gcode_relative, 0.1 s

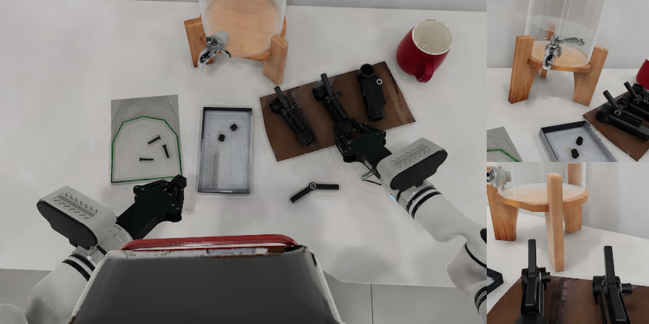R 404 -219 22, 78 40 -49, 45 -89 0, 30. L 280 88 112, 70 -53 -48, -48 -85 23, 1. Camera 105 -15 796, 29 0 -96, -1 -100 0

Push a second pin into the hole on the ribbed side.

T1 G91 G1 X-0.9 Y-0.3 Z0.1 A0.0 B0.1 C0.1 S0.0
